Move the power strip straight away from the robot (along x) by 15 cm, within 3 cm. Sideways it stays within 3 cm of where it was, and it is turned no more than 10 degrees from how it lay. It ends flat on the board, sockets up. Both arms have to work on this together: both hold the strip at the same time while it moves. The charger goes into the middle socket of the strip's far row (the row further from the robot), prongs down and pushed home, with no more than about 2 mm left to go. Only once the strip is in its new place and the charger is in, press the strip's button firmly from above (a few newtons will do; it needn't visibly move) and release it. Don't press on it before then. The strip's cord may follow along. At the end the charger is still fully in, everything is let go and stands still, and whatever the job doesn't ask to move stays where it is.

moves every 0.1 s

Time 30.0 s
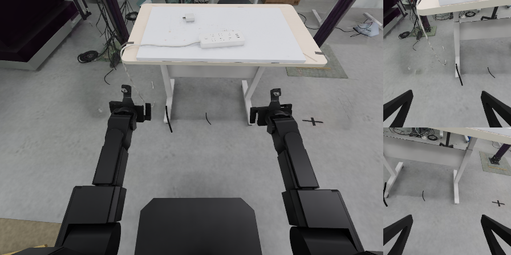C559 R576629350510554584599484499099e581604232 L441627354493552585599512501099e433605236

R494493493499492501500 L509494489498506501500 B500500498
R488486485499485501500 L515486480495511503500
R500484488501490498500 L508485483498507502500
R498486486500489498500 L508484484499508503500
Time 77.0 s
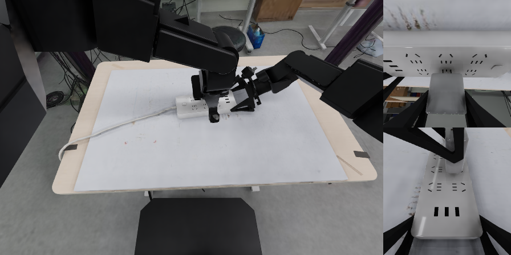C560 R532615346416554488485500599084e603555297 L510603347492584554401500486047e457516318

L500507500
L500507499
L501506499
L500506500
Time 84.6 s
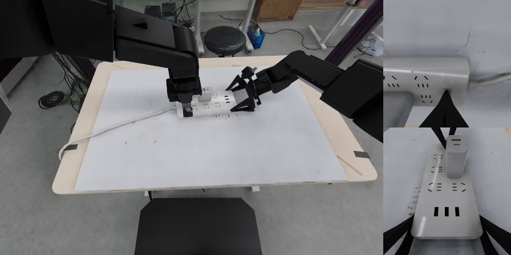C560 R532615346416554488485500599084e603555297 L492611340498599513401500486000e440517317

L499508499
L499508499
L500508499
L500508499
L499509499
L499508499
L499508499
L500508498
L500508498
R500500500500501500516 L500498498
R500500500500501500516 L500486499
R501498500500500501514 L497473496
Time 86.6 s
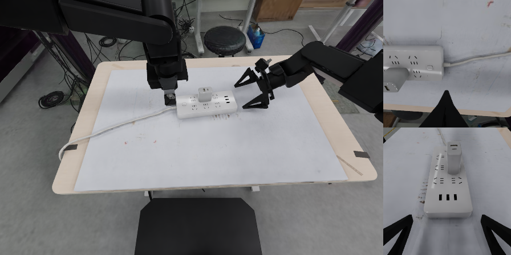C560 R540608346417554488486502599099e609549296 L483593337498599513401500485000e428504312

R503484503 L494490495e498483495
R506484505e506482502 L491490498
R506484506e506481503 L492494496
R506485504 L493495495
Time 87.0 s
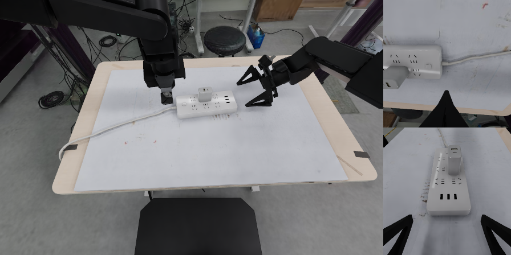C560 R542605347417554488486502599099e610545296 L481591336498599513401500485000e427500311

R504485504 L494493495
R503487503 L495493496
R502488504 L496494497
R501490504e502489502 L497495497
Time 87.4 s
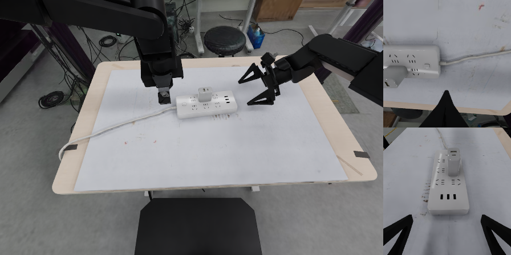C560 R543604347417554488486502599099e610544296 L480591336498599513401500485000e426500311

R500491503e502489502 L498496497
R501491503 L498496497
R500490503 L498496497
R500492504 L499496499
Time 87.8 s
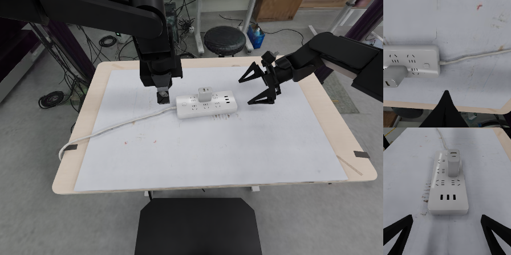C560 R543603347417555488486501599099e611542297 L479590336498599513401500486000e425499310

R499495502
R500498502
R500499500
hold
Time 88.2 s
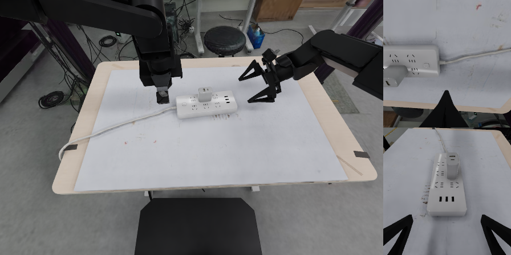C560 R543602348417554488486500599099e611541297 L479590336498599514401500486000e425498310

hold
hold
hold
hold
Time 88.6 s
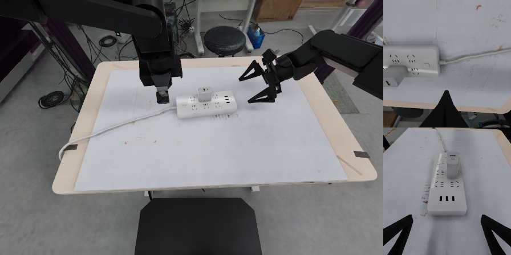C560 R543602347417554488486500599099e611541297 L479589336498599513401500486000e425498310

hold
hold
hold
hold
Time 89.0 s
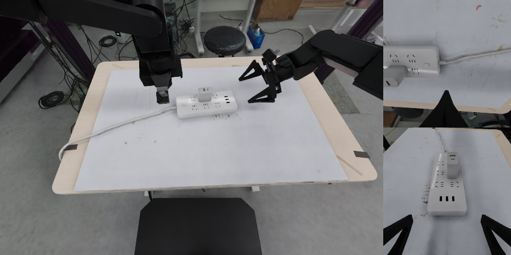C560 R543602347417554488486500599099e611541297 L479589336498599513401500486000e425498310

hold
hold
hold
hold
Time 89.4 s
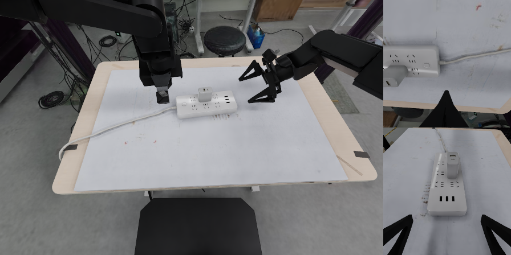C560 R543602347417554488486500599099e611541297 L479589336498599513401500486000e425498310

done
